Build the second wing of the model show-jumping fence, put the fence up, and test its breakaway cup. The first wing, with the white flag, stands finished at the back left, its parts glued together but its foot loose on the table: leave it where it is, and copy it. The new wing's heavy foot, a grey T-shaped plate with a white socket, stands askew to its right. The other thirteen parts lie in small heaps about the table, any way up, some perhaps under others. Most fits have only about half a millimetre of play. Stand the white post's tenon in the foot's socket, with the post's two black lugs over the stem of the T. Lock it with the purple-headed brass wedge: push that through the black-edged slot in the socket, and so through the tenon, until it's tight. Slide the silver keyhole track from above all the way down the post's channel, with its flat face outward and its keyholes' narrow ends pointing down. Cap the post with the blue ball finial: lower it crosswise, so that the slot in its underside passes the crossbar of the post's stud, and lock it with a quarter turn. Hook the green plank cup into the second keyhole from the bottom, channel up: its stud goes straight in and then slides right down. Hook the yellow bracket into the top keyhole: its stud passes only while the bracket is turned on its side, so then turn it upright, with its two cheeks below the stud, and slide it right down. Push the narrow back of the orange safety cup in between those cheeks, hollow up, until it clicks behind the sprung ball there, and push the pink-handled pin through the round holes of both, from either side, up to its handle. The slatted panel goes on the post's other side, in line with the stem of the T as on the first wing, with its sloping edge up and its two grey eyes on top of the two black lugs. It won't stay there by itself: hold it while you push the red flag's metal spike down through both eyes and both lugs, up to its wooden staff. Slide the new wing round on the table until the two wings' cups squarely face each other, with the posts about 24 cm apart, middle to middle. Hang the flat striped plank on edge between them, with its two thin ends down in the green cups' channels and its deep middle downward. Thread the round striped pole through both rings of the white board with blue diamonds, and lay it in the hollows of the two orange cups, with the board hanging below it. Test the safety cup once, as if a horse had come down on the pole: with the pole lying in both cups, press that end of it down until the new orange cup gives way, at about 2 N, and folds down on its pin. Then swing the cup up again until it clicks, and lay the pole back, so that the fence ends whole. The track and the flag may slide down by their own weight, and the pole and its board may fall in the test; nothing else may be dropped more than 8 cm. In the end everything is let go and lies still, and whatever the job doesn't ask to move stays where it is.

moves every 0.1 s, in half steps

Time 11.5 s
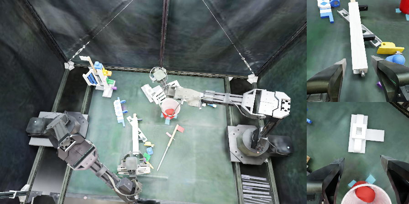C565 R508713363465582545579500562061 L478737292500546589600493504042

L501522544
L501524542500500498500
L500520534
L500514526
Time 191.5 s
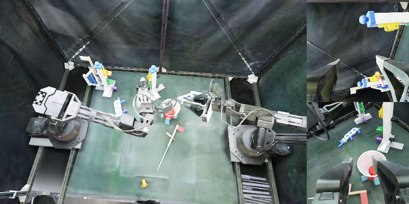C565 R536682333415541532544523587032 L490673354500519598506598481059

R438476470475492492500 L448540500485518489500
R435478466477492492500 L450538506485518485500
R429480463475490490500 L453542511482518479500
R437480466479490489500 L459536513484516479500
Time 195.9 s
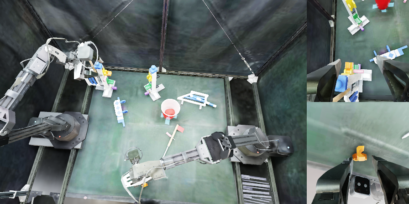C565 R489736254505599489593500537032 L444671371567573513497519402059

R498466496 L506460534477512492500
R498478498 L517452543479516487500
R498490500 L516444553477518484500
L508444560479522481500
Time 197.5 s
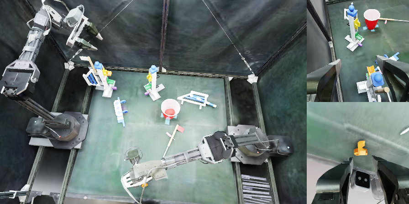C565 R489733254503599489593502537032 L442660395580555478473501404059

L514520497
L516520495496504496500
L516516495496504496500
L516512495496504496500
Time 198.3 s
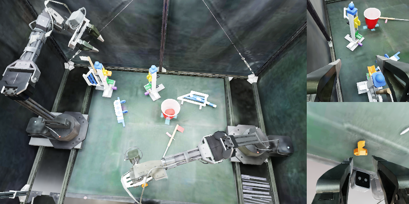C565 R489733254503599489593502537032 L443662395580555477472501404059

L512504495
L506500498
hold
hold
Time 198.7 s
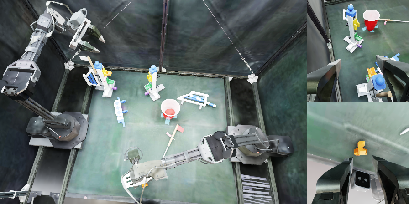C565 R489733254503599489593502537032 L444663394581554476471501404059

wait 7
R502516498502500498500
R502532496
R502554494
R505574492
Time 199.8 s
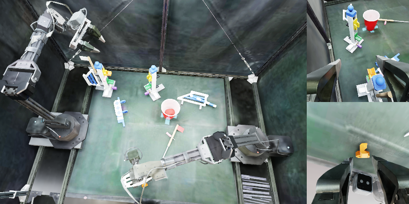C565 R488736254501599489593503536032 L444663394581554476471501404059

R509570491
R512560495
R510540497
R512534499
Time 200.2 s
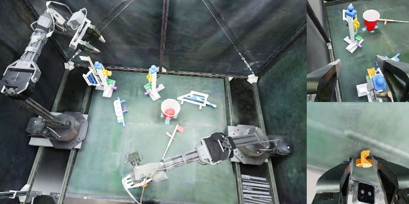C565 R488742253501599489593503536032 L444663394581554476471501404059

R510528499
R510526499
R510524501
R510522501
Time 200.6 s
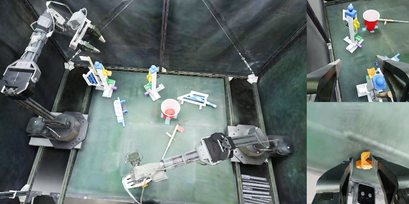C565 R488743253501599489593503536032 L444663394581554476471501404059

R510520499
R510520501
R510520499
R508514501502500496493
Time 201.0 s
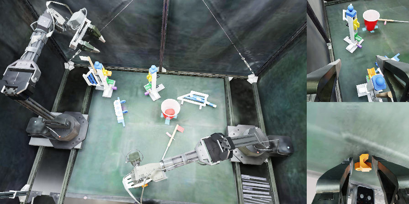C565 R489745253503599490593501536031 L444663394581554476471501404059

R506508500500500498493
R504506500
hold
R500504500
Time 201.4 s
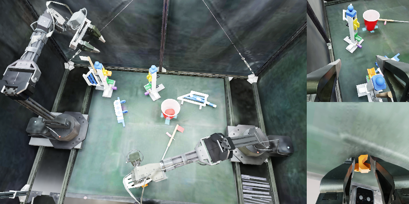C565 R489746253503599490593501536026 L444663394581554476471501404059

hold
R502504500
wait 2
R502504500
hold
R500502500500500498475
R500504502500500498475
R500502500500500500486
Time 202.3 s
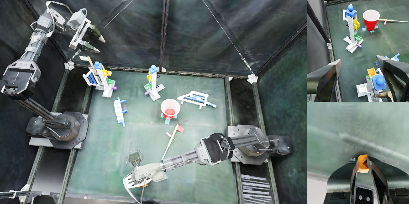C565 R489746253504599490593500536015 L444663394581554476471501404059

R498502500500500500487
R498502500500500500486
R498494500
R498488498
R500472498
R498454500
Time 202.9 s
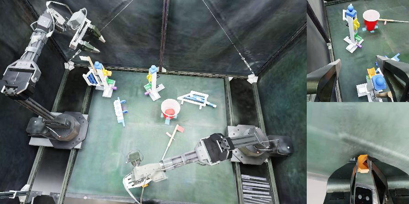C565 R490745253505599490593499536015 L444663394581554476471501404059

R496440498
R494430498
R492440499498502506490
R490450497499502508490
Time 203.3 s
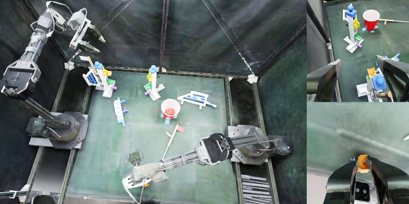C565 R491741254507599491593496536015 L444663394581554476471501404059

R490456497497502508490
R488458497497500508490
R490458497499500508490
R490458497499500508490
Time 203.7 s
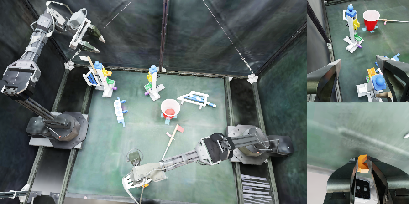C565 R490739253506599490593498536015 L444663394581554476471501404059

R492466499499500508490
R494480498
R498492500
hold
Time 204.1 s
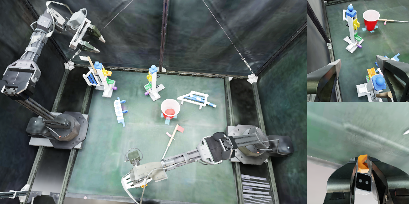C565 R489735253503599490593501536015 L444663394581554476471501404059

hold
R502504500
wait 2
R499478508502498500490
R495454516504498500490
R483456543512494505490
R473474568521488507490
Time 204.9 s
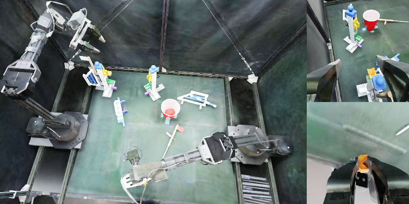C565 R489730256503600495592499539015 L444663394581554476471501404059

R468488580525486508490
R470502592527488506490
R471518598528488504490
R473524594526488502490
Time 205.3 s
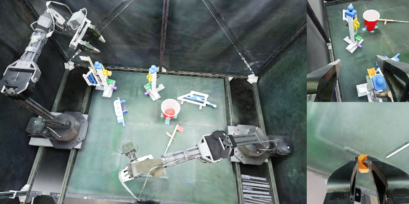C565 R485727269498600510588497548015 L444663394581554476471501404059

R477526596528488498490
R477524598528488498490
R481526594528490498490
R481522598528490498490
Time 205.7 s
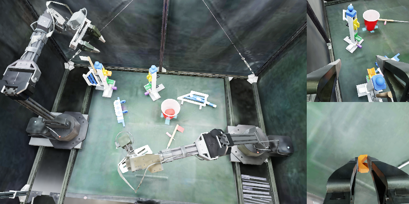C565 R481728283496597525583490555015 L444663394581554476471501404059

R483522597530488496490
R487526593528490492490
R489522595529490492490
R489516597531488492490
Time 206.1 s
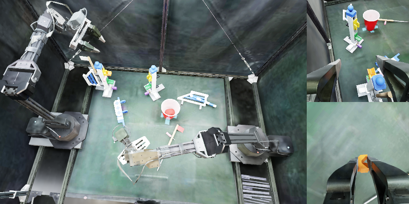C565 R479728296495592540578479559015 L444663394581554476471501404059

R488512589528490492490
R493516593529490490490
R493512597531488488490
R492510585527490490490
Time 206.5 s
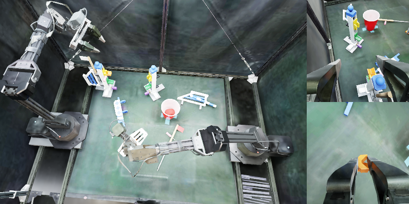C565 R477726309494584553571466561015 L444663394581554476471501404059

R496510590529492488490
R497506594531488486490
R498508580527492486490
R502508584529492484490
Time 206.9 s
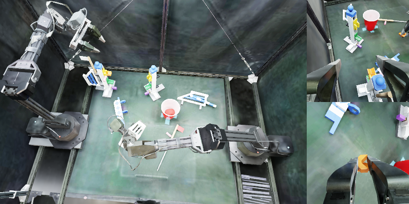C565 R477724321495575565564452560015 L444663394581554476471501404059

R501502592533490482490
R499502576525492486490
R504504580527494482490
R504500588532492478490
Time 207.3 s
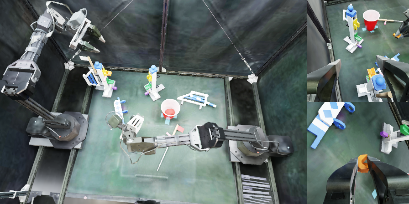C565 R476720332495565576555438556015 L444663394581554476471501404059

R505506572525496482490
R505498574527496482490
R504488584531494480490
R505482592536492475490
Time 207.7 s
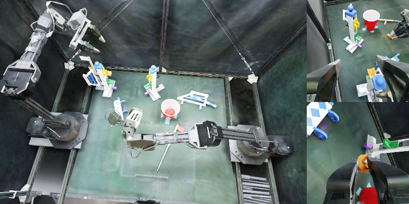C565 R476716342497552585544424548015 L444663394581554476471501404059

R507480596538494473490
R511480591538494469490
R510480585538494467490
R512482581538496467490
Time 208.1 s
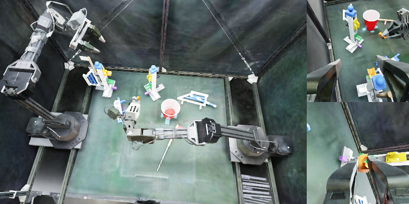C565 R477709355498534594529410533015 L444663394581554476471501404059

R512482579536496467490
R513480575536498465490
R515482573535498463490
R521484571532500468490
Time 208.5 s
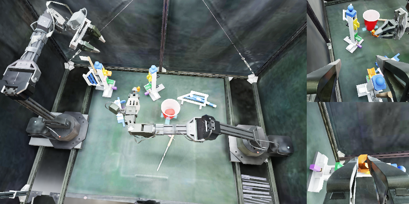C565 R478703365499515599510402515015 L444663394581554476471501404059

R524490562526500474490
R524486554521500478490
R521476541515502489490
R522478532510502495490
